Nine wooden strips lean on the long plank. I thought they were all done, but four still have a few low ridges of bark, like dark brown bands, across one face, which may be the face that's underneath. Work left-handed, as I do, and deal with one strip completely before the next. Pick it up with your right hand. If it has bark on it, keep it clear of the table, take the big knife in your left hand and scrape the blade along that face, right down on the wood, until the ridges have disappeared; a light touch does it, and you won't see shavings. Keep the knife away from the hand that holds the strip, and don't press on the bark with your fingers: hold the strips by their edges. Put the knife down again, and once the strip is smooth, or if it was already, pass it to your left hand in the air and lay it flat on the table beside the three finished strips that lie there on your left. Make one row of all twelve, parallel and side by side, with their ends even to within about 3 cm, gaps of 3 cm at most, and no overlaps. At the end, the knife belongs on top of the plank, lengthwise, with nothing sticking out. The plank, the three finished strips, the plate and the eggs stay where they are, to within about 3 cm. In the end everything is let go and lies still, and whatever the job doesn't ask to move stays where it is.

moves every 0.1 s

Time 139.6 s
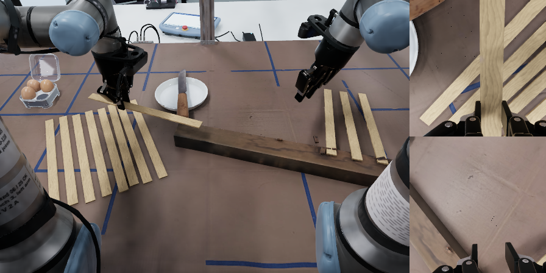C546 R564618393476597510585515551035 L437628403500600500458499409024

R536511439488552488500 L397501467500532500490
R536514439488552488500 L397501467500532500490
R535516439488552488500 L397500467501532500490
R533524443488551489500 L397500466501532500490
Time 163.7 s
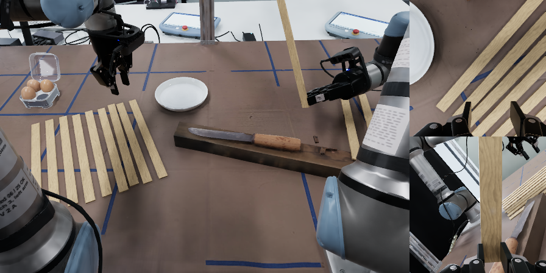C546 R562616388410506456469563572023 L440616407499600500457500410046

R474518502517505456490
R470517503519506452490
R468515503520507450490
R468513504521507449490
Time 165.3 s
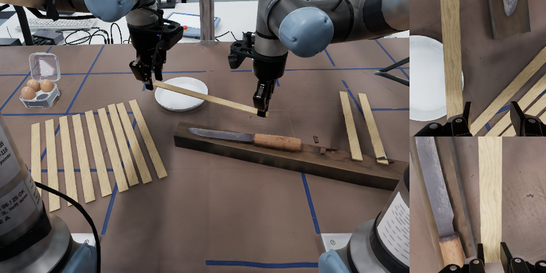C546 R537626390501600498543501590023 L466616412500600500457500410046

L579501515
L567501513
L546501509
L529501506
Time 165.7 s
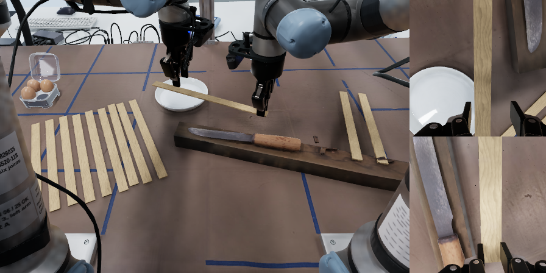C546 R536626391503600499543499590023 L483616415500600500457500410046

L515501503
L507501502
L502500501
L499500500
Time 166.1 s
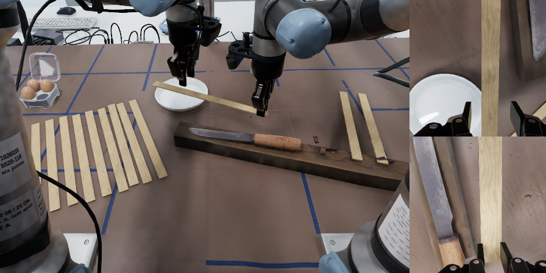C546 R536626391503600499543499590023 L486616415500600500457500410046

L498500499
L497500499
L497500499
L497500499
L498499500
hold
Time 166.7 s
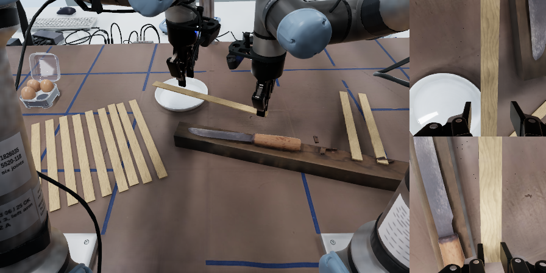C546 R536626391502600499543500590023 L486616415499600499457499410046

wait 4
L501513500
L501526500
L501535499
L501541498
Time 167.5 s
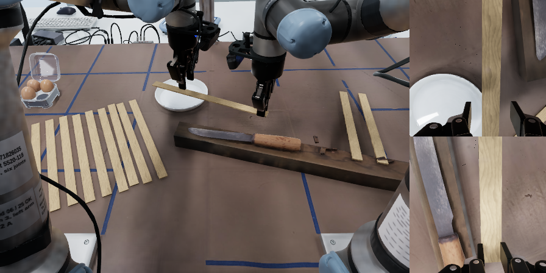C546 R536626391503600499543500590023 L486620416500600500457500410046

L501532498
L500523498
L500514499500500500460
L500508499500500500460
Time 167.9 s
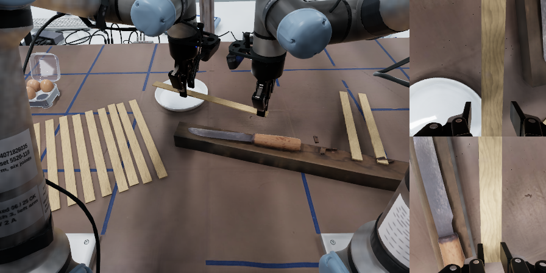C546 R536626391503600499543500590023 L486626415500600500457500410046

L500505499500500500460
L500503499
L500503499499500500466
L500502499499500500476
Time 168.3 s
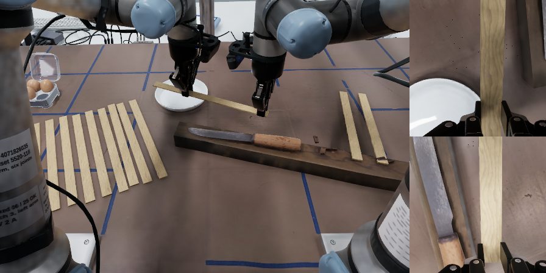C546 R537626391503600499543500590023 L486627415500600500457500410023

L500501499500500500476
L500500499500500500476
hold
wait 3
R500500500500500500523
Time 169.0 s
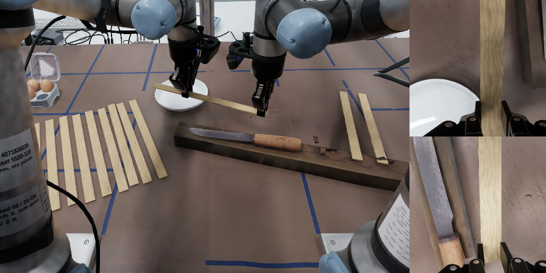C546 R537626391503600499543500590023 L486627415500600500457500410023

R500500500500500500523
R501485500500503500523
R502471500501505501523
R519460495504518502522 L486499496500501499490
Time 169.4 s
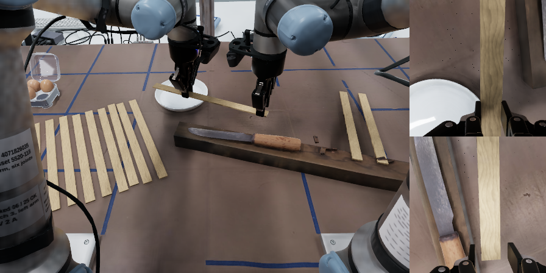C546 R537623390502600499545499589043 L486628415500600500457500410023

R536455491507530504505 L471499491500502499490
R556466485509541505500 L447499484500506500490
R571481480510547505500 L427499478500510500490
R580496477511551506500 L413499473500513500490
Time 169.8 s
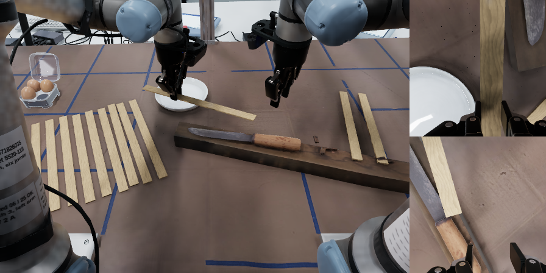C546 R548614387500600506569496572046 L475628412500600499453499412023

R584506476511552506500 L405499470501516500490
R586513476512553506500 L401500468501517500490
R587517475512553506500 L399500467501517500490
R587520476512554506500 L399500467500517500490
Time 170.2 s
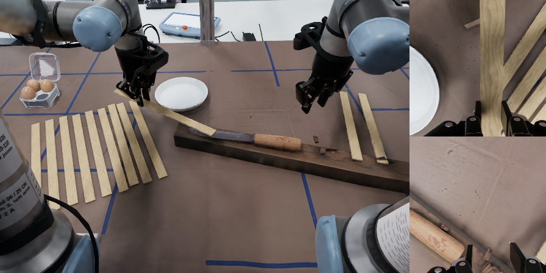C546 R568616381500599516593494536046 L451628405500600500442500419023

R587523476512554506500 L398500467500517500490
R583531480512553506500 L398500467500517500490
R579538484512553506500 L398501467500517500490
R561543491509541505500 L398501467501518500490
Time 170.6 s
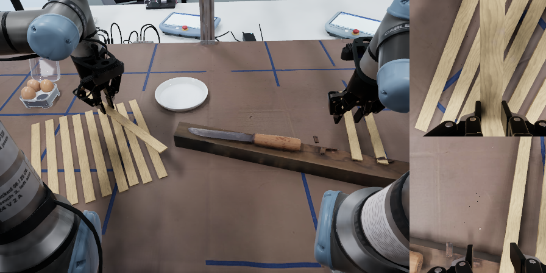C546 R588623376505597525600497492046 L426628398500600499431500428023

R544545498506529504500 L399501466501518500490
R526535500504517502500 L398501466501518500490
R514524501502509501500 L398500466500517500490
R507514500501504501500 L398501466500517500490
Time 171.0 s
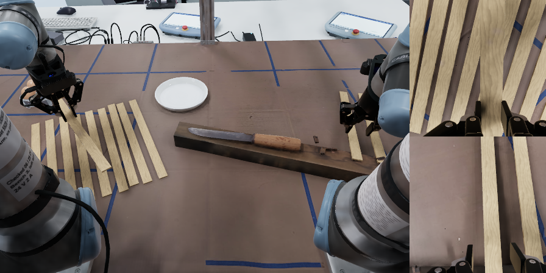C546 R596632376508596528596500473046 L402628391500600500421500439023

R503508499 L398501466500517500490
R502504499 L401511467500517500490
R501503499 L403520467500517500490
L419541473500516500490
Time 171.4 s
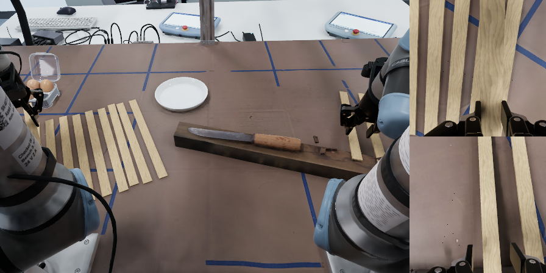C546 R597633376508596529596501472046 L378630385500600500413500451023

L435559478500514500490
L457563485500510500490
L474560491500506500490
L486544494500504500514
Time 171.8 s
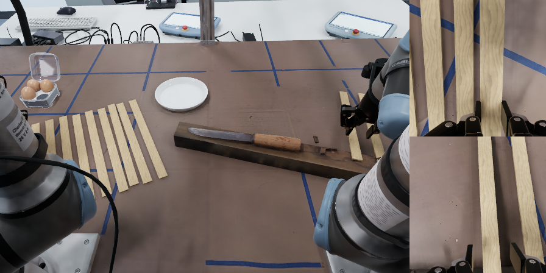C546 R597633376508596528596501472046 L365644381500600500409500459024

L493528497500502500507
L497515498500501500507
L498507499500500500507
L499503500500500500505
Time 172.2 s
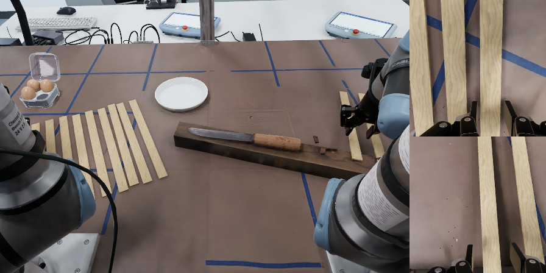C546 R597633376507596528596501472046 L364649381500600500408500460031

hold
hold
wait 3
R501510503 L500487500500499500500
R503521507 L501475500500498500500
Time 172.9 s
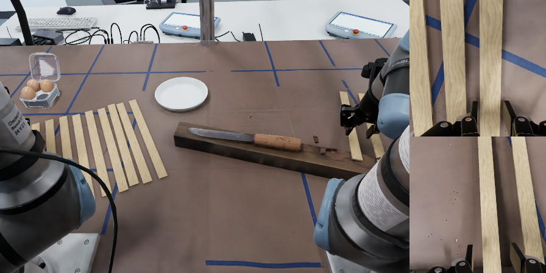C546 R597634376508596529596501472046 L364649380501600499408500460030

R503528509 L511458504501495501500
R503533508 L521445507501494501500
R502526506 L539444513501492501515
R501518503 L554447518500492500515
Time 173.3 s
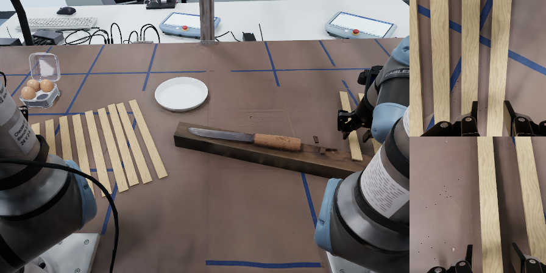C546 R598640378508596529596501472046 L368638382500600500410500456030

R501510501499500500460 L567457522500491500515
R500504499499500500460 L575465524500491500515
R500502499499500500460 L581474525500491500500
L584480526500491500500
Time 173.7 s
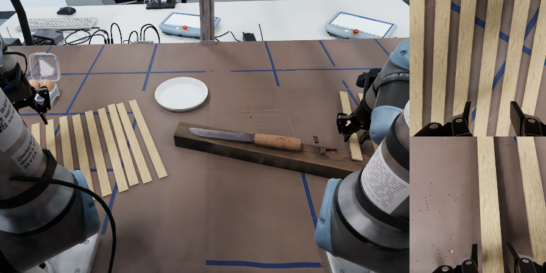C546 R598642378508596528596500472029 L386629387500600500414500450045

R500500499500500500464 L585484526500491500500
R500500499500500500476 L586486527500491500500
R498484500500499500476 L586487527500491500500
R497468500500499500476 L586488527500491500500
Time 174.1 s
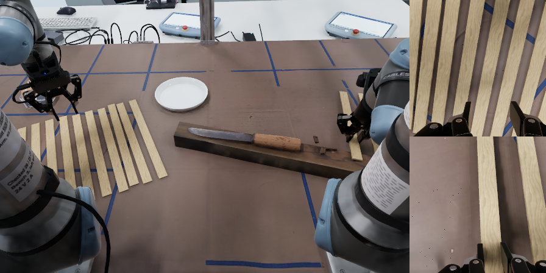C546 R598641378508596528596500472023 L406626393500600500418500443045

R479452502502488500490 L586488527500491500500
R460441505503478501490 L587489527500491500500
R435449507504469501490 L587489527500490500500
R416461509505463502490 L587489527500490500500
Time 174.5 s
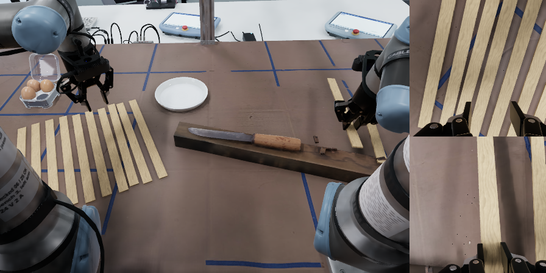C546 R590629380503595530599501487023 L427623399500600500422500437045

R403477510505460502490 L587489526500490500500
R395489511505458502490 L587489526500491500500
R391497512505457502490 L587489526500491501500
R390501512505457502490 L587489527500491501500
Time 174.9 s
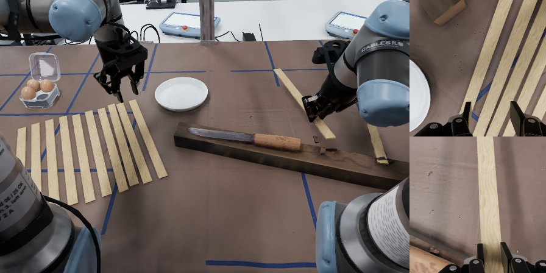C546 R566625383491594533598502521023 L448621405500600500428500431045

R389503512506456502490 L587489527500491500500
R388504512506456502490 L587489527500491500500
R389505511506457502490 L585489526500491500500
R390505511506457502490 L583490525500491500500
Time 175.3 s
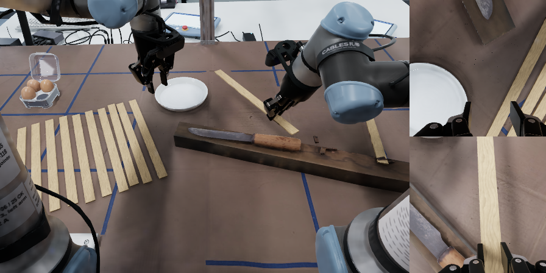C546 R540626387477592532584502555023 L468618411500600500433500426045

R404505509505463501490 L571491521500492500500
R418504508504468501490 L559493517500494500500
R443503505503478501490 L540495512500496500500
R464502503502486501490 L525497507
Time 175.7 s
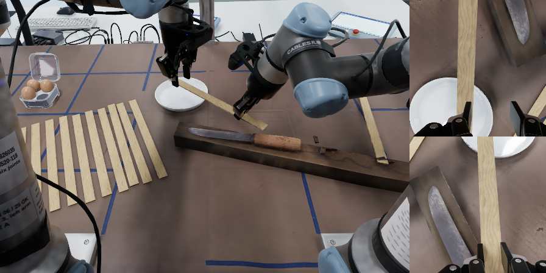C546 R520627390469591527566500575023 L483616415500600500437500422045

R480501502501493501490 L514498504
R490501501500496500490 L507499502
R495501501 L504499500
R497500500 L502500500
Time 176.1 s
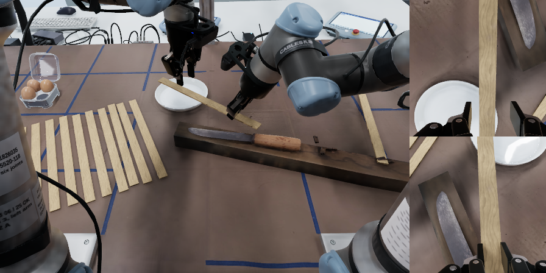C546 R516627391467591526562500578023 L486616415500600500438500422045

hold
hold
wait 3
L499514500
L499528499
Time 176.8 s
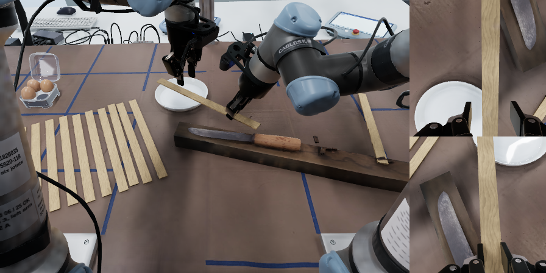C546 R516627390467591526562500579023 L486617415500600500438500422045

L499537499
L499542499
L499532499
L499522499
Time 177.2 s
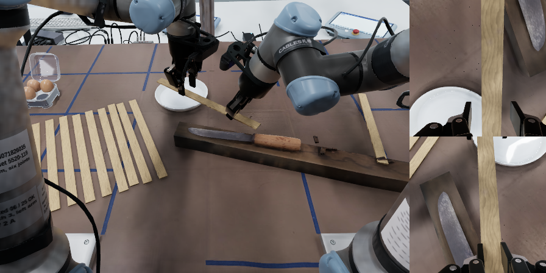C546 R516627390467591526562500579023 L486625415500600500438500422045

L499513499500500500460
L499507500500500500460
L499504500500500500460
L499502500
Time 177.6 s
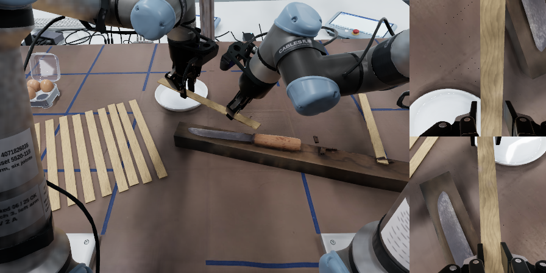C546 R516627390467591526562500578023 L486628415500600500438500422028

L499500500500500500467
L499499500500500500476
L499499500500500500476
L499499500500500500476
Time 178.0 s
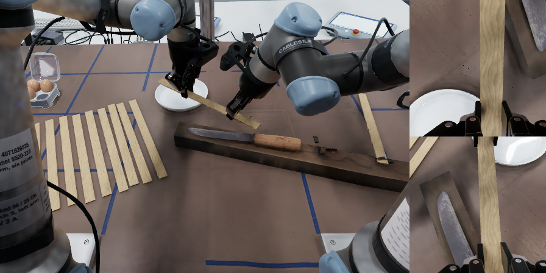C546 R516627390467591526562500578023 L486628415500600500438500422024

R500500501500500500522
R500500501500500500522
R508486496500503500522
R515472492500505500522
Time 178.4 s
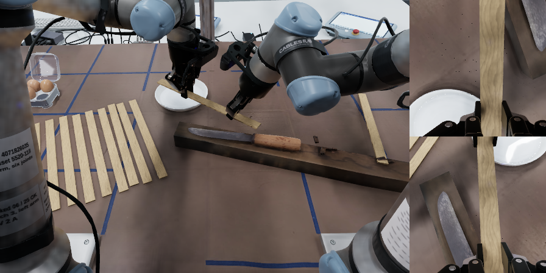C546 R517626390467591526562500578033 L486628415500600500438500422024

R539462485499514500521 L485498496
R559458480497522499500 L472498491500501500490
R580468478496529499500 L449498483500504500490
R594479478496534499500 L430497477500506500490
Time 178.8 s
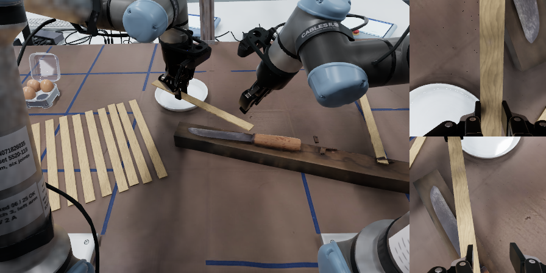C546 R529617386472591530574501567045 L479628413500600500437500422024

R603493478496537499500 L416498473500508500490
R607502479495538499500 L408498470500510500490
R609508480495538498500 L404499468500510500490
R610511480495539498500 L402499467500511500490
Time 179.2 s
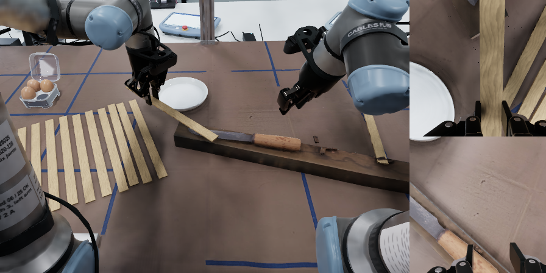C546 R554616381483593534591502541045 L457628407500600500431500427024

R610513480495539498500 L402499467500511500490
R610513480495539499500 L401499467501511500490
R610515480495539499500 L401499467501511500490
R610516481495538499500 L401499467501511500490
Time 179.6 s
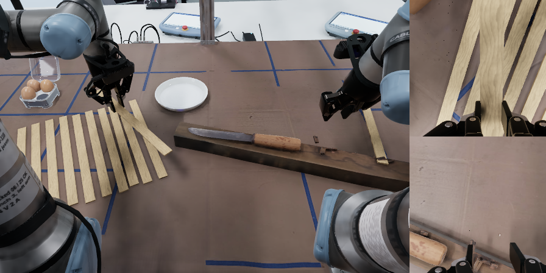C546 R581619376495594533599502510045 L433628401500600500425500434024

R607524484495538499500 L401499467500511500490
R603532487495538499500 L401499466500511500490
R580539494496530499500 L401499466500511500490
R558544500498521499500 L401499466500511500490
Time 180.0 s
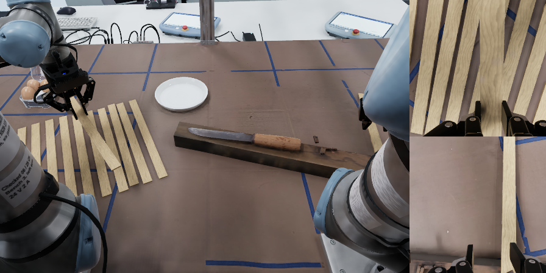C546 R605626372505595530598501480045 L409628394500600500419500441024

R535535502499513499500 L401499466500511500490
R519525502499507500500 L401499466500511500490
R509515501499503500500 L401500466500511500490
R504508500 L401500466500511500490
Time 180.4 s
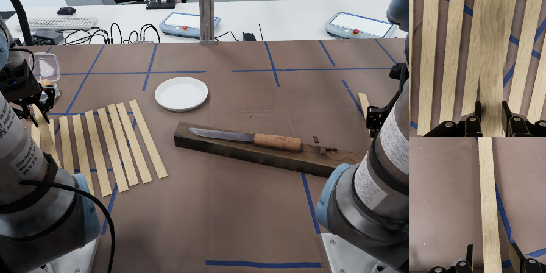C546 R611632373508596528596500472045 L384629387500600500414500449024

R502504500 L404510467500511500490
R501502500 L406519468501511500490
L422541474501509500490
L438559479500508500490
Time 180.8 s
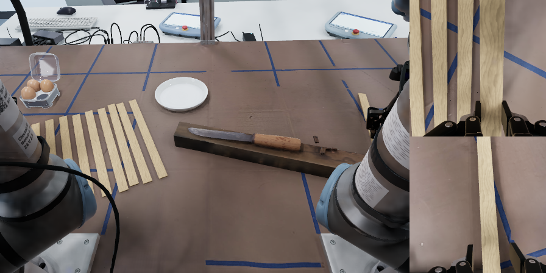C546 R612633372508596528596500472045 L362633380500600500410500457024

L459562486500506500490
L476559492500504500490
L488542495500502500514
L495526498500501500507
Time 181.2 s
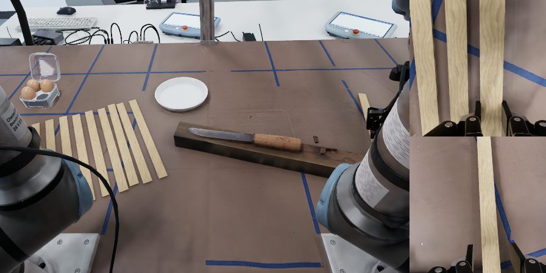C546 R612633372508596528596500472045 L354647378500600500408500460024

L498514499500500500507
L499506500500500500507
L499503500500500500505
hold
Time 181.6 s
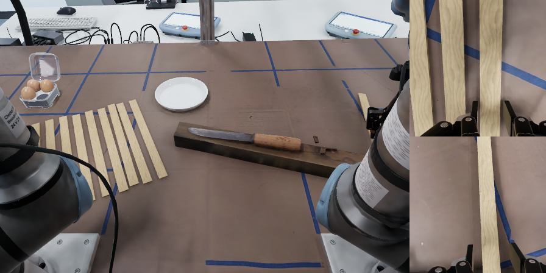C546 R612633372508596528596500472045 L354650378500600500408500460030

hold
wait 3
R501511503 L501487500500499500500
R502523506 L501475500500498500500
R502529508 L511458504500496500500
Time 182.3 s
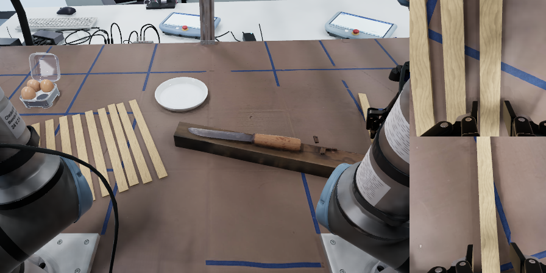C546 R612635373508596528596500472045 L354648377500600500408500460030

R502534508 L521445508500494500500
R501526506 L539444514500493500515
R501518504 L554447518500492500515
R500510501500500500460 L567457522500492500515
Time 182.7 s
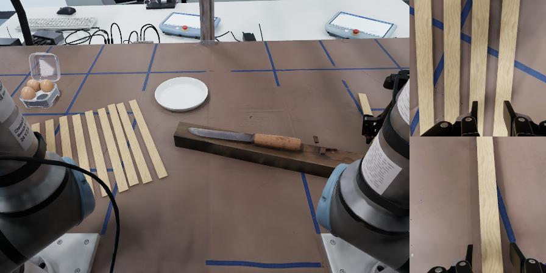C546 R613641375508596528596500472045 L362635380500600500411500455036

R500504500500500500460 L575466524500491500515
R499502499500500500460 L580474526501491500500
L583480526501491500500
R499501499500500500465 L584484527501492500500
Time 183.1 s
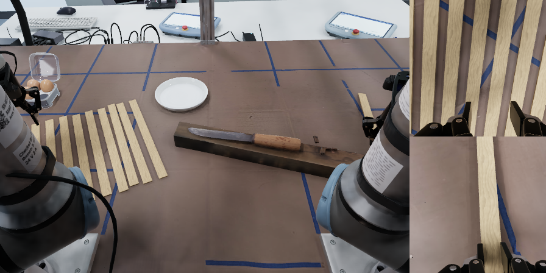C546 R613642375508596528596500472023 L381628385500600500414500449045

R499501499500500500476 L585487527500492500500
R498484499500499500476 L586488527500492500500
R497468499500499500476 L586489527500491500500
R478451502501490501490 L586490527500491500500
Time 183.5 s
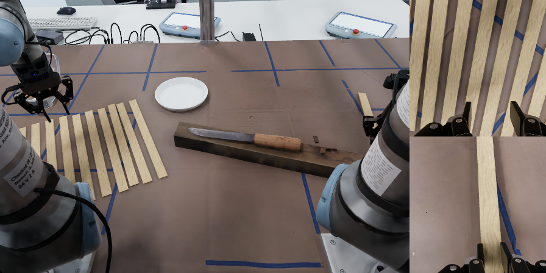C546 R612639375508596528596500472023 L401626391500600500418500443045

R460439506503481501490 L586490527500491500500
R434448509503473501490 L587490527500491500500
R415460511504467501490 L587489527500492500500
R402475512504464501490 L587489527500492500500
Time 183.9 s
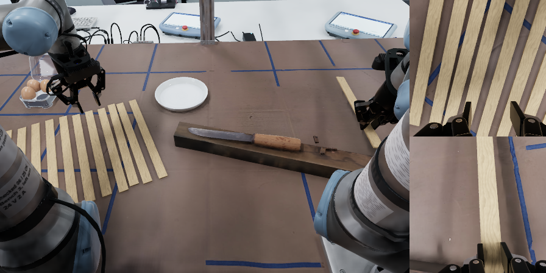C546 R599627377501595531600501491023 L422623397500600500422500437045

R395487513505463501490 L587490527500492500500
R391495513505463502490 L587490527500491500500
R389499513505463502490 L587490527500491500500
R388501514505463502490 L587490527500491500500
